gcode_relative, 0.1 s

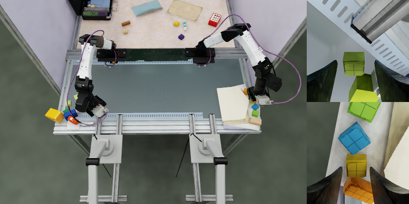R -385 -581 50, -38 -8 -92, -6 100 -7, 44. L -427 373 19, -16 -17 -97, -71 70 -1, 61. Camera -1045 17 1318, 45 0 -89, -1 -100 -1

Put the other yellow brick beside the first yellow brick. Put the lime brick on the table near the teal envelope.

T1 G91 G1 X-0.5 Y0.2 Z0.0 A0.0 B0.0 C0.0 S44.3
T2 G91 G1 X0.0 Y0.0 Z0.5 A0.0 B0.0 C0.0 S61.2
